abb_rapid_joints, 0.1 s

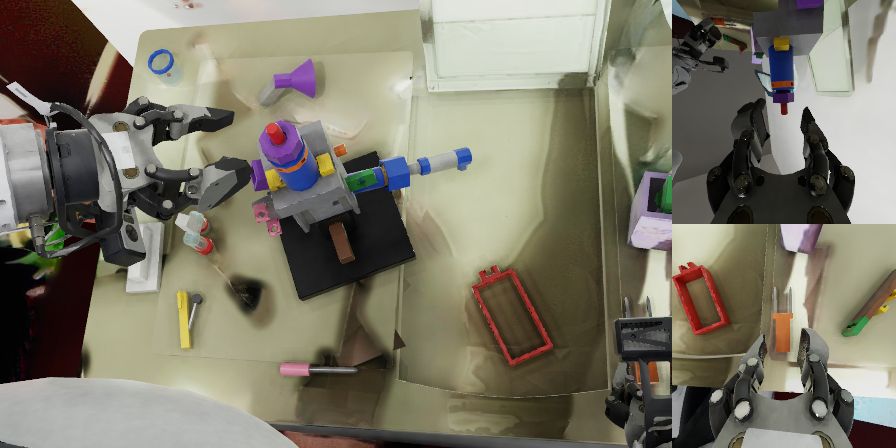R joints 42 62 -79 -119 -64 1 18, 237 -333 19, 70 7 -71, 11 -99 0, 43. L joints -63 -77 82 -133 160 2 -43, 352 41 316, 36 -78 -52, 92 39 5, 44. Camera 105 -205 847, 31 25 -92, 11 -97 -23
T_ROB_R: MoveAbsJ [41.7,62.2,-79.5,-119.0,-64.3,0.6,18.3], vmax, fine, tool0;
T_ROB_R: g_MoveTo 42.9;
T_ROB_L: MoveAbsJ [-62.6,-77.5,82.4,-133.0,160.0,1.8,-43.4], vmax, fine, tool0;
T_ROB_L: g_MoveTo 44.0;

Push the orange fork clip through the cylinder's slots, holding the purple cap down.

T_ROB_R: MoveAbsJ [41.7,62.4,-79.7,-119.1,-64.3,1.1,18.4], vmax, fine, tool0;
T_ROB_R: g_MoveTo 0.0;
T_ROB_L: g_MoveTo 45.1;
